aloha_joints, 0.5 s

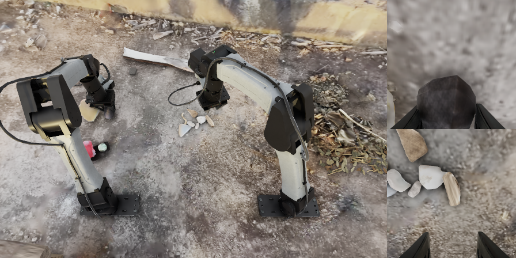R joints 38 124 115 -80 1 18, 334 -52 114, 2 0 -100, 35 -94 1, 40. L joints 11 124 95 -63 -1 11, 392 391 30, -5 1 -100, 1 -100 -1, 44. Camera -70 0 733, 46 2 -89, 1 -100 -2
[0.199, 2.163, 1.654, -1.107, -0.016, 0.191, 0.45, 0.664, 2.160, 1.998, -1.393, 0.009, 0.308, 0.41]

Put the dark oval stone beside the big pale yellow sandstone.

[0.204, 2.158, 1.651, -1.084, -0.003, 0.206, 0.38, 0.672, 2.185, 1.992, -1.387, 0.012, 0.323, 0.40]
